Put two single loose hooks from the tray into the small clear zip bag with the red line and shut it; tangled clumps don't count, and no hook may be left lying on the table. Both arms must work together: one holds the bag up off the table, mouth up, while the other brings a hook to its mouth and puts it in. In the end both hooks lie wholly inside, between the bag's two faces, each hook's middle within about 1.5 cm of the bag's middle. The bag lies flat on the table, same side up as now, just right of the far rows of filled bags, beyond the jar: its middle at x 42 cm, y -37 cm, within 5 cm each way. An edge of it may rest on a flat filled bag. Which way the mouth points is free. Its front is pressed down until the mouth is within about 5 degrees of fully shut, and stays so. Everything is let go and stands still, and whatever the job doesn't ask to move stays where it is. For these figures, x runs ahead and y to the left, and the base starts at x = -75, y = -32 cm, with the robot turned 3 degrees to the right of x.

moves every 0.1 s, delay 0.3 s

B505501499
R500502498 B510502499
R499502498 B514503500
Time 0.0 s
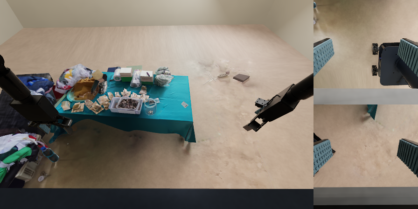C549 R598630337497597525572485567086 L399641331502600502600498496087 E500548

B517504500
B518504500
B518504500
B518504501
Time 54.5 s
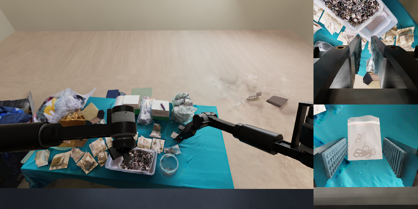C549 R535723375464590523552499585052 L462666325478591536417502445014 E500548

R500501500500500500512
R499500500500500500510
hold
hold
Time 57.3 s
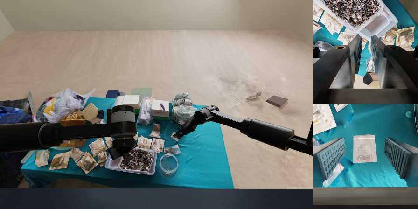C549 R533712377464591523553499585056 L462666325478591536417502445014 E500548

R494511502500500500493
R497511500500500501493
R498511499500500501493
R499510500500500500493
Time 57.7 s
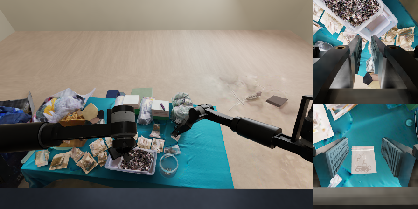C549 R529714380465591523553499585045 L462666325478591536417502445014 E500548

R498507499500500500493
R497506499500500500493
R499506500500500500493
R498503499499500500493
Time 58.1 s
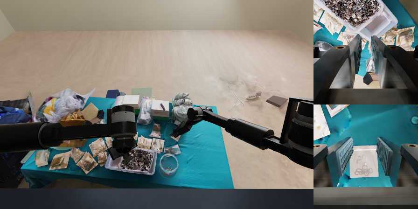C549 R529719380464590523552499585034 L462666325478591536417502445014 E500548

R498501499499500500493
R498500500500500501495
R499500500500500500493
R500500500500500500493
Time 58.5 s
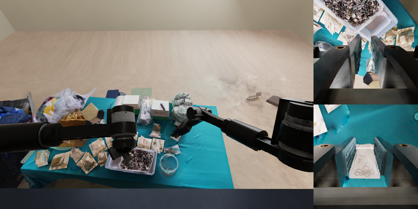C549 R529721380464591523553499585025 L462666325478591536417502445014 E500548

R500500500500500500493
R500501500500500500493
R500501500500500500495
R500500500500500500495
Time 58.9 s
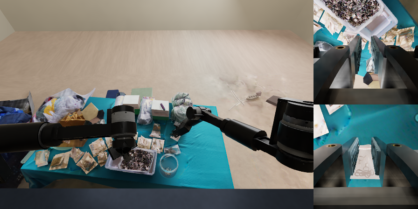C549 R529720380464590523552499585018 L462666325478591536417502445014 E500548

R500500500500500500507
hold
R500501500
R500502500
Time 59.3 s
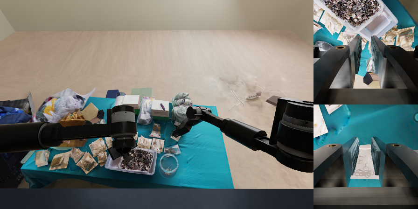C549 R529721380464590523553499585018 L462666325478591536417502445014 E500548

hold
hold
hold
hold
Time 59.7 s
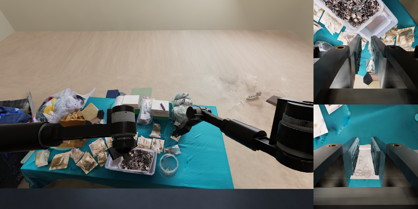C549 R529721380464590523553499585018 L462666325478591536417502445014 E500548

R500496500500500500540 L500501500500500500540
R500492500500500500540 L500501500500500500540
R501484499500500500540 L500499500500500500540
R502486499500500500525 L500499500500500500540
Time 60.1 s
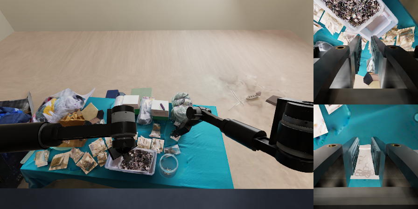C549 R529720380464590523553499585022 L462666325478591536417502445019 E500548

R503481498500499500513 L500500499500500500529
R508470494500497500506 L500504500500500500518
R520463492501494499500 L500506500500500500505
R522468495501495499500 L500505500
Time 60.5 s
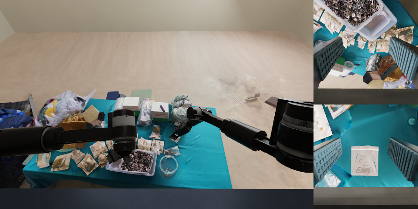C548 R527720381464590523552500585067 L460670326478591536417502444073 E500548

R516473494500496500500 L500503500
R511482496
R507489499500499500500
R504495500
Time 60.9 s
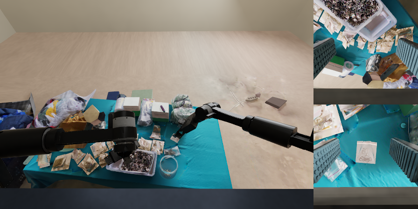C548 R533708377462590521546499589069 L461671326478591536417502444083 E500548

R502498500
hold
hold
hold
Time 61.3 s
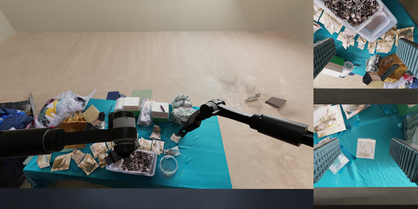C548 R535703376462590520545500589069 L460672326478591536417502444083 E500548

hold
hold
hold
hold
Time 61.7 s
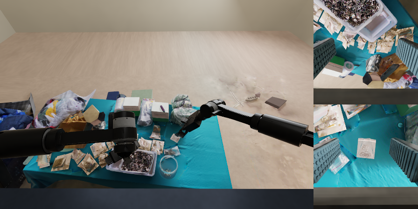C548 R535703376462590520545500589069 L461672326478591536417502444083 E500548

hold
hold
hold
hold
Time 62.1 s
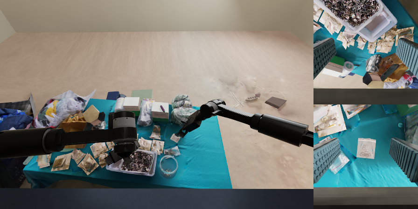C548 R535703376462590520545500589069 L461672326478591536417502444083 E500548

hold
hold
hold
hold
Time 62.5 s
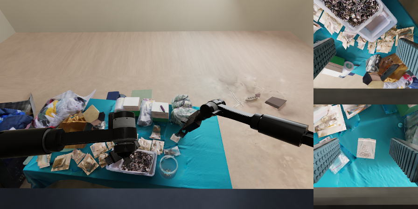C548 R535703376462590520545500589069 L461672326478591536417502444083 E500548

done
